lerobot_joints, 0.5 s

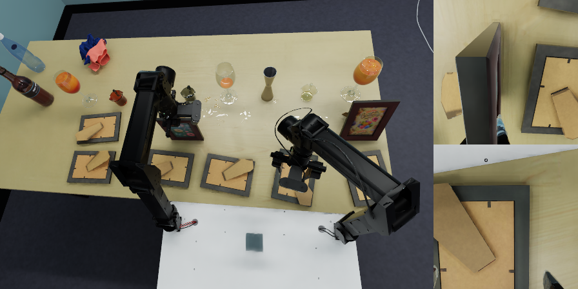R joints 37 93 76 -84 -15 -128, 172 -123 113, -32 10 -94, 28 96 0, 74. L joints -3 108 109 -91 1 87, 342 276 163, -2 -1 -100, -100 2 2, 13. Camera -14 11 943, 33 14 -93, 5 -99 -13
{"right_j1.pos": 37.0, "right_j2.pos": 93.4, "right_j3.pos": 76.2, "right_j4.pos": -83.8, "right_j5.pos": -14.5, "right_j6.pos": -128.4, "right_grip.pos": 84, "left_j1.pos": -3.4, "left_j2.pos": 107.8, "left_j3.pos": 109.0, "left_j4.pos": -91.4, "left_j5.pos": 1.2, "left_j6.pos": 87.2, "left_grip.pos": 14}

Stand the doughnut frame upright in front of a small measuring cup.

{"right_j1.pos": 40.4, "right_j2.pos": 85.9, "right_j3.pos": 69.3, "right_j4.pos": -80.2, "right_j5.pos": -5.6, "right_j6.pos": -145.7, "right_grip.pos": 84, "left_j1.pos": -3.2, "left_j2.pos": 108.4, "left_j3.pos": 108.5, "left_j4.pos": -92.7, "left_j5.pos": 0.4, "left_j6.pos": 87.4, "left_grip.pos": 0}
